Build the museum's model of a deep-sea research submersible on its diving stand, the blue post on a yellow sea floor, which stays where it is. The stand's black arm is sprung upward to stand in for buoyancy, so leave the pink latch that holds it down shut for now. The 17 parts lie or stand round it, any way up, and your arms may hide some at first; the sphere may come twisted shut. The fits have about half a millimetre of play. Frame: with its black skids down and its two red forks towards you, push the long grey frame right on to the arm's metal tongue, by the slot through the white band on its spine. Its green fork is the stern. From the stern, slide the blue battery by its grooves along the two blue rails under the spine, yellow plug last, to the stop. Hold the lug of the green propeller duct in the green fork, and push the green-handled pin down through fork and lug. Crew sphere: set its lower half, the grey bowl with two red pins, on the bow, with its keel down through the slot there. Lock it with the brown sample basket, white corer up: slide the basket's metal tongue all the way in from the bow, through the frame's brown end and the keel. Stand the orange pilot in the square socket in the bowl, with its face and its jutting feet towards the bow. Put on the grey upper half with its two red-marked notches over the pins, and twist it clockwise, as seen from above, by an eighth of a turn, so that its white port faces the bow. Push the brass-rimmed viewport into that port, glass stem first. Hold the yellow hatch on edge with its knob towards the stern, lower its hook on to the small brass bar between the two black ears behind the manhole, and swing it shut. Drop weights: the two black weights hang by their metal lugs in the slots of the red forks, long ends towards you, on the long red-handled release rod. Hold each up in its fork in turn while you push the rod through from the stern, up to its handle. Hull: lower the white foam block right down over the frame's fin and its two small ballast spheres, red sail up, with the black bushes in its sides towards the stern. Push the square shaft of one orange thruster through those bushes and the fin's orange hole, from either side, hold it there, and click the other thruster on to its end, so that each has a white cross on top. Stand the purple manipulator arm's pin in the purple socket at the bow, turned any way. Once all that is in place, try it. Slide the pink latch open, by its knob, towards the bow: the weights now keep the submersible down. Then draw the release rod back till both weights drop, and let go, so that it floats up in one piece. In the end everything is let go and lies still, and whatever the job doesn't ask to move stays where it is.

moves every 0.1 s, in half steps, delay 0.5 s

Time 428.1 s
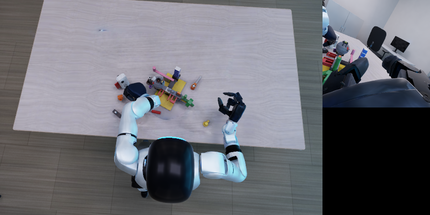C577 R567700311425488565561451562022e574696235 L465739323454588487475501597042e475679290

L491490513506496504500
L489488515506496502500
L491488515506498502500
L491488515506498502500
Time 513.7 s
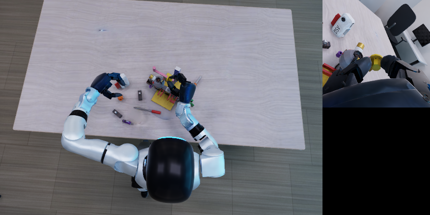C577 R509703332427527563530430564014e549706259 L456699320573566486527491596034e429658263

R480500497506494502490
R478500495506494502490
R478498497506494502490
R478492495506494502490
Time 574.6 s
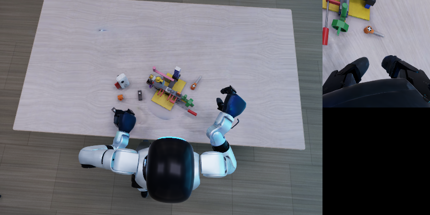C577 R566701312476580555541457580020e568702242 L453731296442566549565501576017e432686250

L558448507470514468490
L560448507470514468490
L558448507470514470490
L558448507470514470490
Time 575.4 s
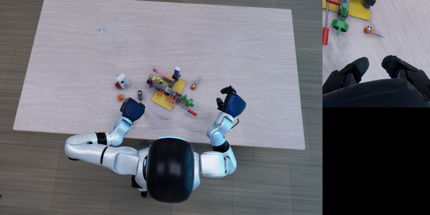C577 R566701312476580555541457580021e568702242 L471715299476594525577503564017e427668258

L551448509472512472500e507514520
L500500500500500500500
L500500500500500500500
L498492506506500504500
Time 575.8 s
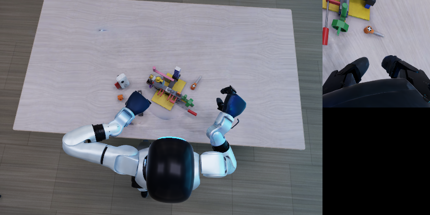C577 R566701312476580555541457580021e568702242 L480706300494599510582500558000e428664261

L515480509504504494500
L502490508
L500490508e500488502
L501488510e500488504
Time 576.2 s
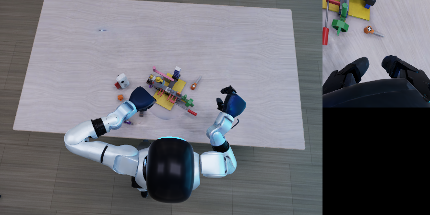C577 R566701312476580555541457580021e568702242 L483705299499600499583501556000e429665262

L498492506
L500494504
L500492506
L500492506
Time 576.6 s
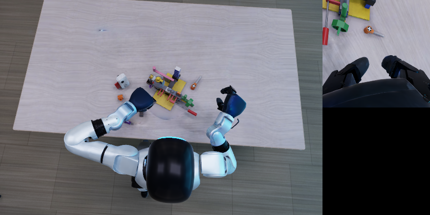C577 R566701312476580555541457580021e568702242 L485703300502600499584499554000e429665262

L500492506
L496500500512504501514
L490510493522508505507
L489514491535514508508
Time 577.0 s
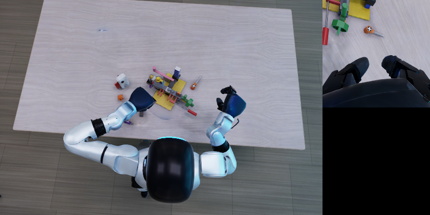C577 R566701312476580555541457580021e568702242 L485703300502600499584499554000e428663262

L494510496543518510507
L496510498545520511511
L496512500547520511511
L496516498547520511514
L498516498547520509512
L498518500547520509515
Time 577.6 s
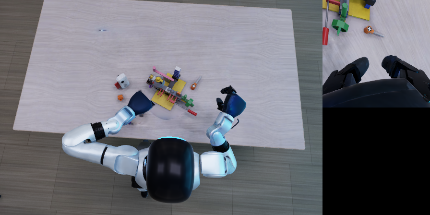C577 R566701312476580555541457580021e568702242 L483707297498599511587496549002e428663259

L496520500547520511513
Re490506499 L496522500547520511515
Re488508499 L494524498547520511513
L494526498545520511516
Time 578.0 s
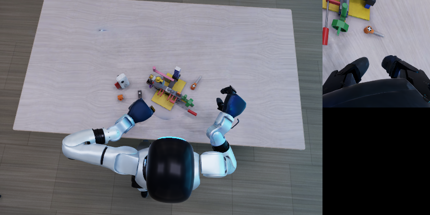C577 R566701312476580555541457580021e568702242 L482712295494594535592492538010e427666257

L494528496545520513513
L496530496545520513514
L494534494543520512511
L492536494543520514509
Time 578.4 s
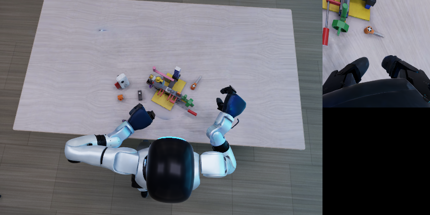C577 R566701312476580555541457580021e567703242 L480718293494582557596489526020e427672254

L492540492543520514507
L492544492537518512506
L492546492527514508506
L490542493520510507505
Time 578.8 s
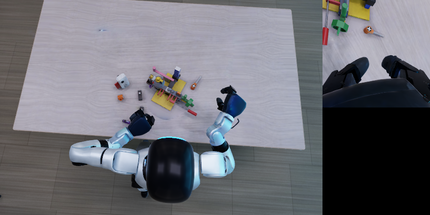C577 R566701312476580555541457580021e566703242 L479724292496565576599491513029e429680251

L490532495514506505505
L492524500508504504505
Re488506499 L494518506504502502505e511512519
Re488506499 L496518508e511510523
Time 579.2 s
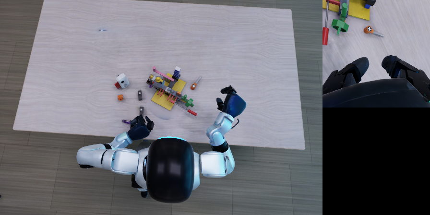C577 R566701312476580555541457580021e566703242 L478732290501548588600496501032e432688249

L496518504
L494522498
L494518504
L496516508
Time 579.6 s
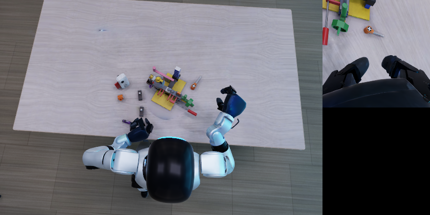C577 R566701312476580555541457580021e566704242 L478737290503542591600498497032e436693248

L496510508e507504514
L496504506e503500514
L496502500
L496502496
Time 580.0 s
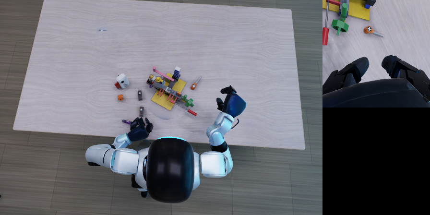C577 R566701312476580555541457580021e565704242 L478740291504542591600498497032e437694251

hold
hold
hold
L497506510
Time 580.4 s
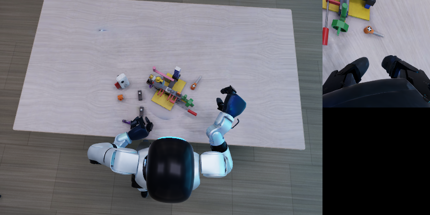C577 R566701312476580555541457580021e565704242 L477741292504542591600497497032e439695252

L499508516
L499510520
L499506514
L499506514
L501506514
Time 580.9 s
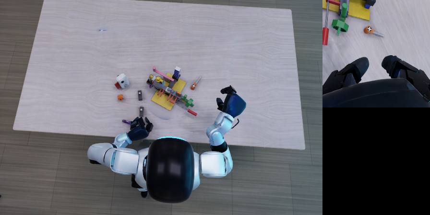C577 R566701312476580555541457580021e565704242 L477741292503542591600497497032e439695252

L501506516
L501506516
L501506516e507502516
L501504512
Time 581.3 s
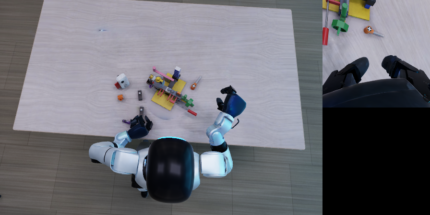C577 R566701312476580555541457580021e565704242 L477743294503542591600498497032e440696253

L498504504
hold
hold
hold
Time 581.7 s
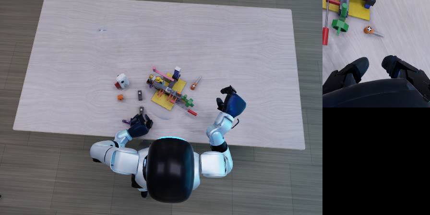C577 R566701312476580555541457580021e565704242 L477744297503542591600498497032e441697254

hold
L502504498498500502500
L500506494
L500506494
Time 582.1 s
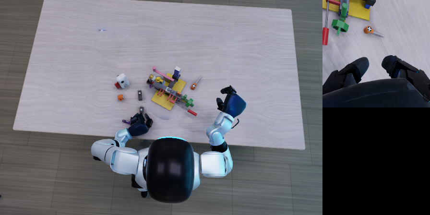C577 R566701312476580555541457580021e565704242 L477744297503542591600498498032e441697255

L500504496
L500504496
L500504496
L500504496
L500504496
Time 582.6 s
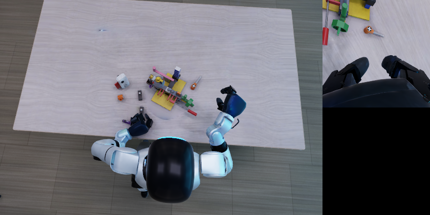C577 R566701312476580555541457580021e565704242 L477744297502542591600498498032e441697255

L500504496
L500504498
L500504498
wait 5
L500504496496500502500
L498506494
L500504494496500500465
L500502496498500500465
L502504494496502500476
L508504494496502498485
L508504494496502498485
L508504494496502498485
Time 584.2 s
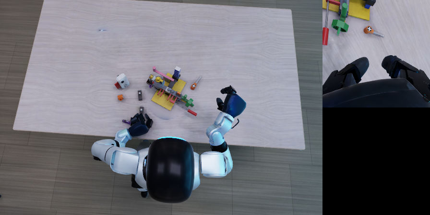C577 R566701312476580555541457580021e565704242 L476744297501542591600499499026e441697255

L508504494
L506504494
L506504494
L506504494
L506504494
L506504494
L506504494
L506504494
L506488494
L506472494
L510442495496506496490
L514416505498508492490
L529392510495516482490
L543386510489522475490
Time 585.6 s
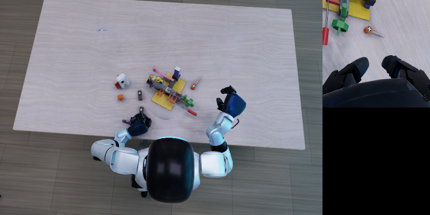C577 R566701312476580555541457580021e565704242 L476744297500543590600499500019e440695255

L543382512484524473490
L543382514482522471490
L543384514482522471490
L543384514482524471490
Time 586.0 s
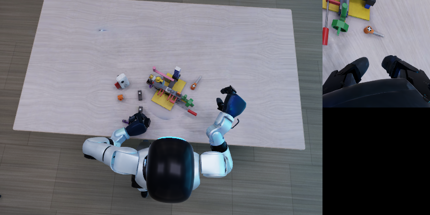C577 R566701312476580555541457580021e565704242 L476734297505548588600499495019e434686258

L535398512485520475490
L531410510487518477490
L522442507493510484490
L512464505501504490490
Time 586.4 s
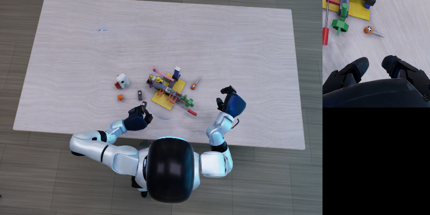C577 R566701312476580555541457580021e565704242 L481715299523555580597485483019e429671261

L508478506506502494490
L504480508508500494490
L505480510508500496490
L503480510508498496490
